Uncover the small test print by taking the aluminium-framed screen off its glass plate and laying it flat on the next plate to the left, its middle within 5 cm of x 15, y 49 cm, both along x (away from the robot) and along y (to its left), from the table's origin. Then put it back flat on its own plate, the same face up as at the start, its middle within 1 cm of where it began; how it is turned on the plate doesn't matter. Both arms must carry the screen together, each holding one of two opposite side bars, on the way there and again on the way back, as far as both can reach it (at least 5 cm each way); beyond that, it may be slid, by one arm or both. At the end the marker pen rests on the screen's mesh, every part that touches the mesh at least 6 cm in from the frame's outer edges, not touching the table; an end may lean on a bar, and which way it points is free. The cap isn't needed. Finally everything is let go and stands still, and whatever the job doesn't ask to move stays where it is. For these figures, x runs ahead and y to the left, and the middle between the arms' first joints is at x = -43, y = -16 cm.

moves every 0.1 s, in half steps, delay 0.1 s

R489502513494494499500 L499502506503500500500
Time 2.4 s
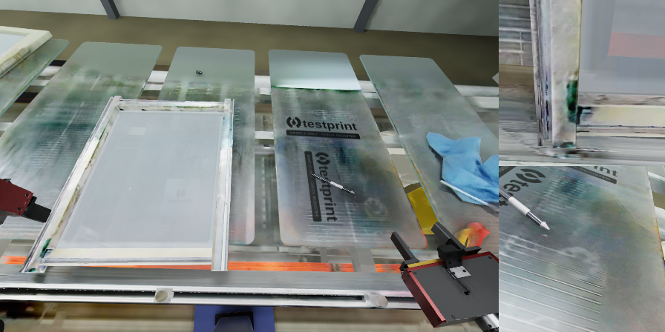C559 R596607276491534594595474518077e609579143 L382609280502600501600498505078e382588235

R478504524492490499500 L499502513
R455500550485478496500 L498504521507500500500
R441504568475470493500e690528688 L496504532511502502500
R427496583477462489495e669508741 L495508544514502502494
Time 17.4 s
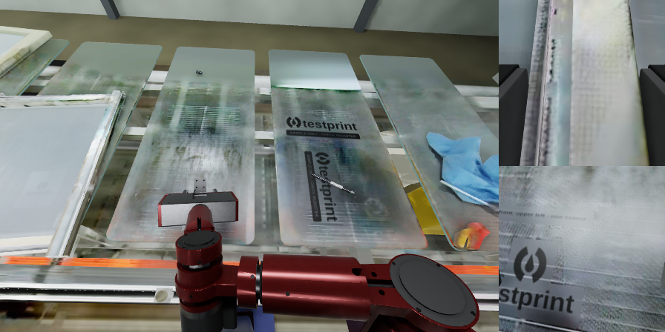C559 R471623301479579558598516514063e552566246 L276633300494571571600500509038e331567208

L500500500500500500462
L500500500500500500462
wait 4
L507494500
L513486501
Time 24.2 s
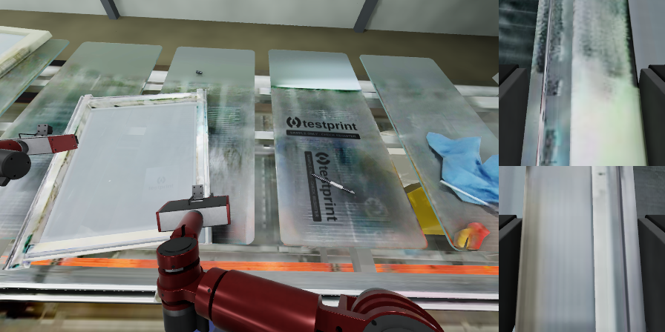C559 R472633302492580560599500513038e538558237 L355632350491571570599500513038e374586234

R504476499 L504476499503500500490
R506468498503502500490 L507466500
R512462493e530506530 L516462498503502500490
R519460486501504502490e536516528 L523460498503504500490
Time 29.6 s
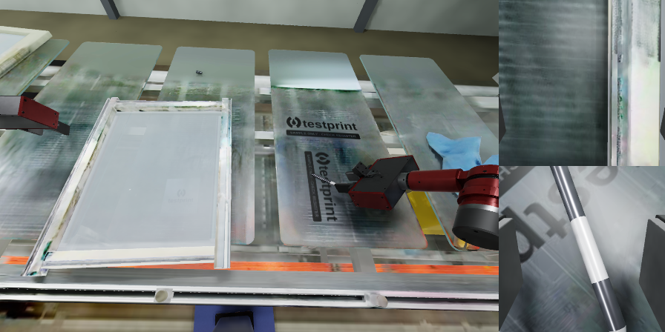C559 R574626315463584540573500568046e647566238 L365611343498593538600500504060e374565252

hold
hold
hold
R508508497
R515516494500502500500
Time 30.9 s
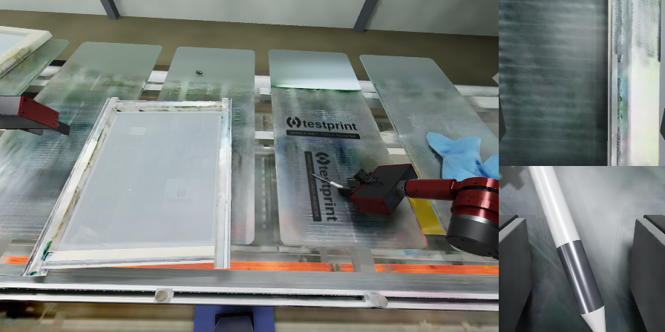C559 R578634314463584541574500567036e650562238 L365611343498593538600500504060e374565252

R504498502500500497494
R500500500500500500494
R497500500500500500494
R502500499500500500494
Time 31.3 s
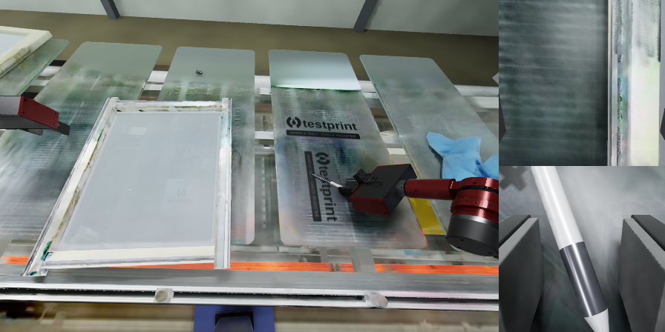C559 R578634315463584540574500567028e650561238 L365611343498593538600500504060e374565252

R500500500500500500494
R501500502500500500494
R500500500500500500494
R500500500500500500494
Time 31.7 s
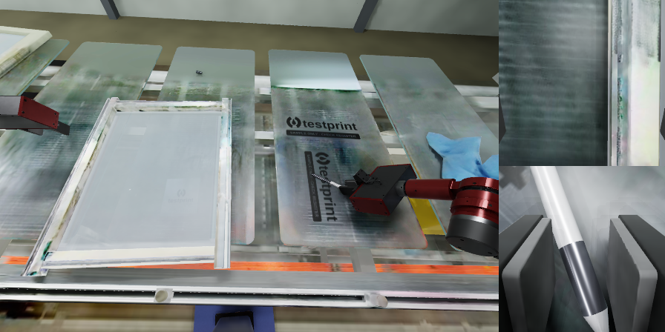C559 R578634315463584540574500567019e651561239 L365611343498593538600500504060e374565252

R500500500500500500494
R500500500500500500494
R500500500500500500495
R500500500500500500495
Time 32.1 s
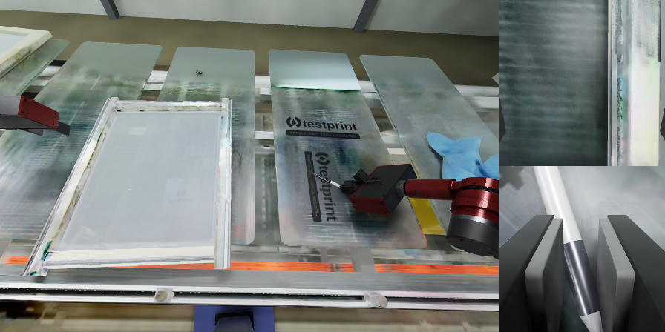C559 R578634315463584540574500567012e651561239 L365611343498593538600500504060e374565252

R500500500500500500495
R500500500500500500495
R500500500500500500507
R500490500
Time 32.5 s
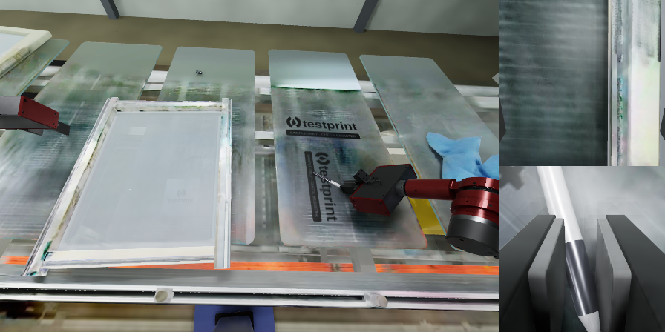C559 R578634315463584540574500567011e651560239 L365611343498593538600500504060e374565252

R500480500
R500466500
R501456502
R500472503
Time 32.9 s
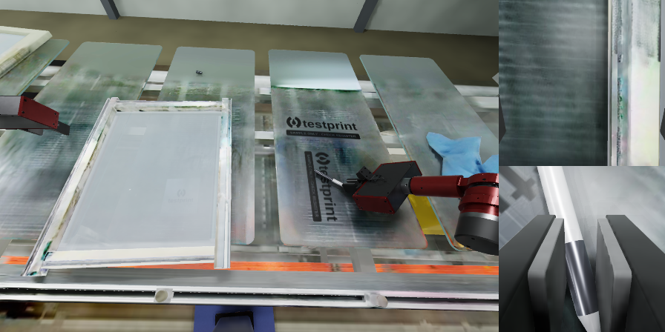C559 R578628314463584540574500567011e651559239 L365611343498593538600500504060e374565252

R500490503
hold
hold
R485496496
R471492494
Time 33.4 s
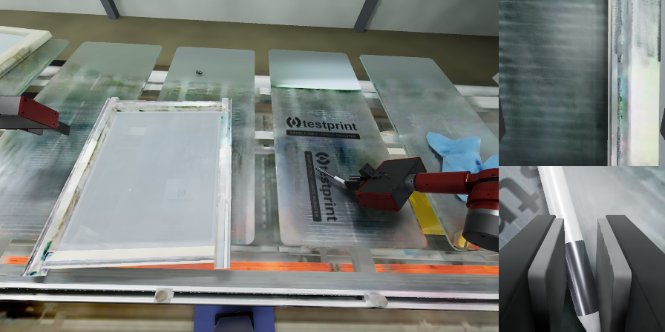C559 R577626314464584540574500567011e651558240 L365611343498593538600500504060e374565252

R436482487
R411476483
R390476479501500502500
R383478476e424548538
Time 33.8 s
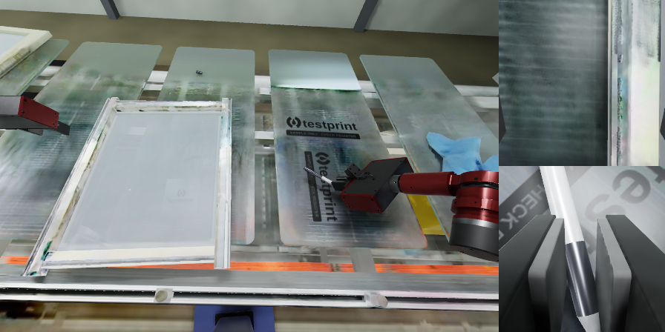C559 R564623312464584541575500566011e645561245 L365611343498593538600500504060e374565252

R377484474e410556536
R373492472
R375496472498500501500
R377498474
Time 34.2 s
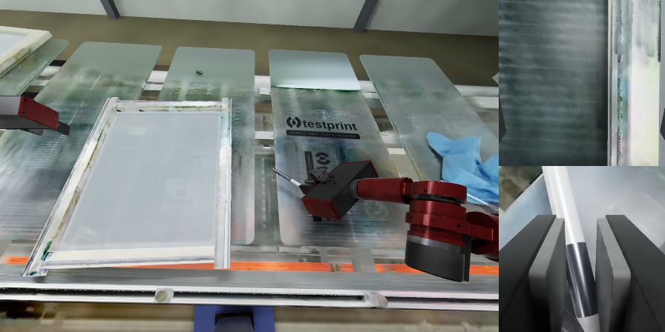C559 R539620307464584541576500566011e627570252 L365611343498593538600500504060e374565252

R374498473e383538514
R375498472e378538503
R372500467500500503500
R375498472
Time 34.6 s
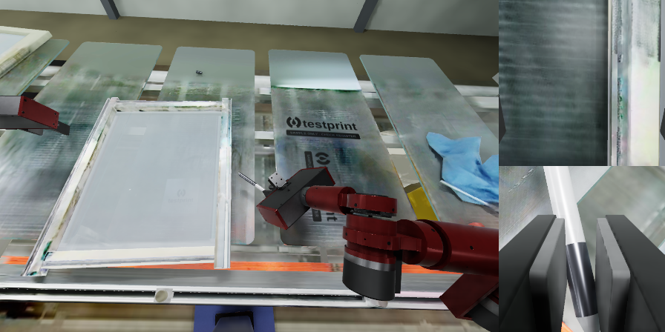C559 R514620302465584541576500565011e603575256 L365611343498593538600500504060e374565252

R378500473
R378500473500500500500e379502480
R378506473e377502464
R376514467
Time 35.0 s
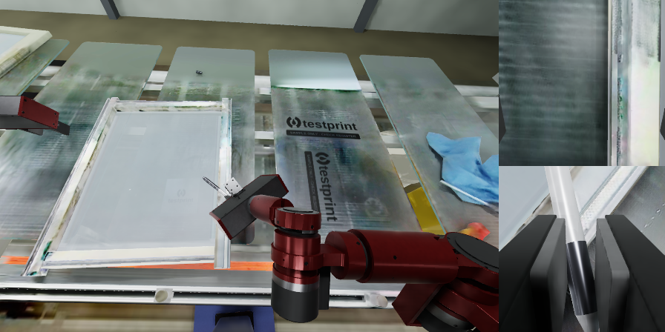C559 R486621297465584542577499564010e576574254 L365611343498593538600500504060e374565252

R384522471498500501500
R389526474
R430534482
R465542489e457502462
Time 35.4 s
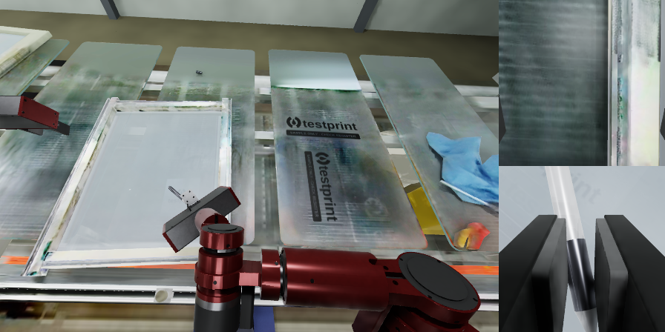C559 R465627292465584542577500564010e557571246 L365611343498593538600500504060e374565252

R486536495e478508474
R495522494
R502508499502502499514
R502502499502502499510
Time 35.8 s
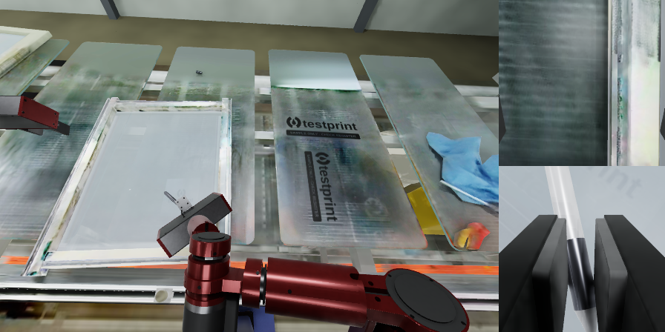C559 R464632292465584542577500564019e554572243 L365611343498593538600500504060e374565252

R499488498500500500514
R500474500498500501513
R507450492500500500516
R514432485500500500512
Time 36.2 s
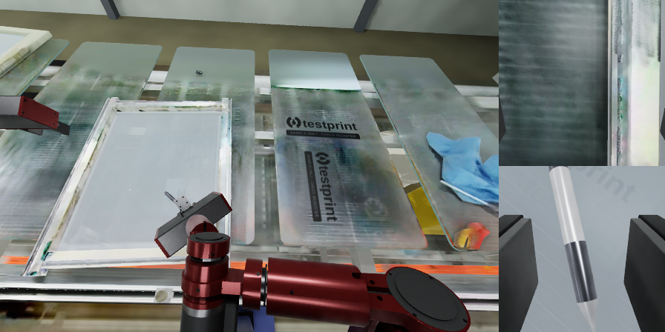C559 R464628291466584542577500564038e554571244 L365611343498593538600500504060e374565252

R518428477501500502511
R522430472501500502508
R516450478
R509466488
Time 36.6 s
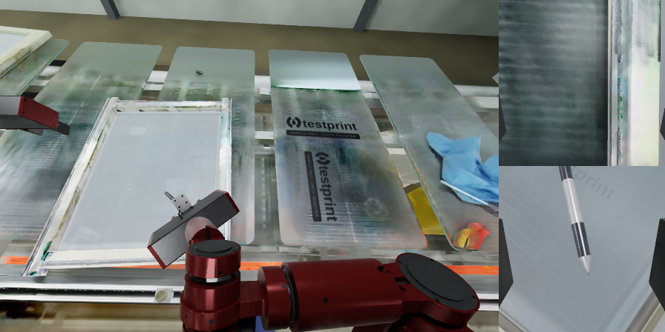C559 R468614286466584542577500563054e558570248 L365611343498593538600500504060e374565252

R505484496
R502496499
hold
hold
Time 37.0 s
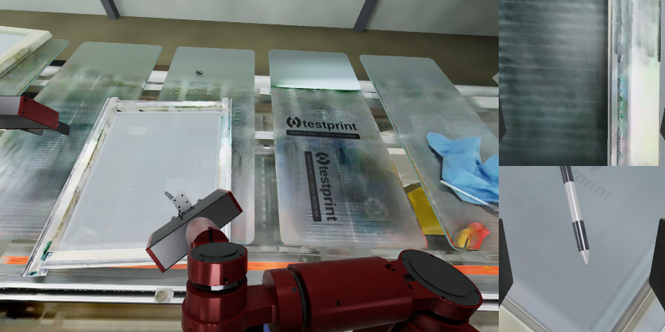C559 R469611285465584542577500564054e559570248 L365611343498593538600500504060e374565252

hold
hold
hold
hold
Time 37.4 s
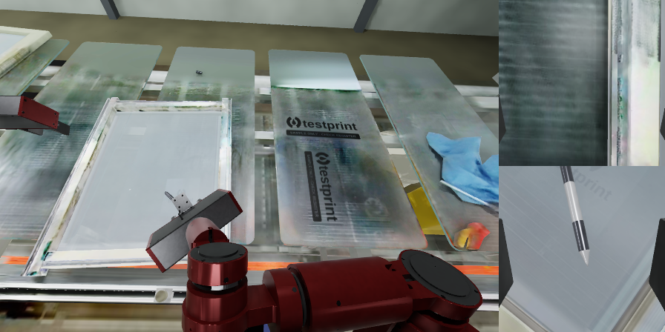C559 R469611285465584542577500564054e559570248 L365611343498593538600500504060e374565252

hold
hold
hold
hold
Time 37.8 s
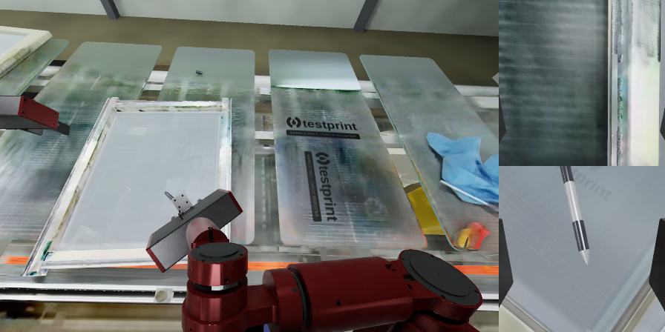C559 R469611285465584542577500564054e559570248 L365611343498593538600500504060e374565252

hold
hold
hold
hold
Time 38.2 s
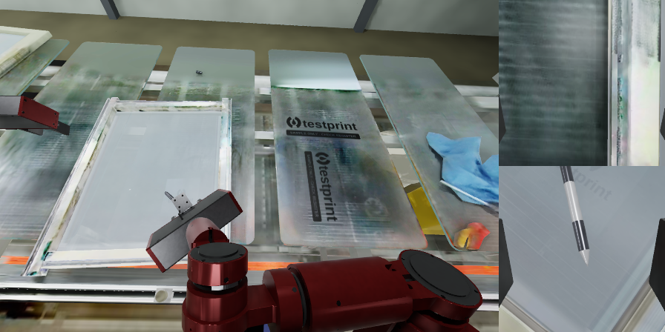C559 R469611285465584542577500564054e559570248 L365611343498593538600500504060e374565252

done
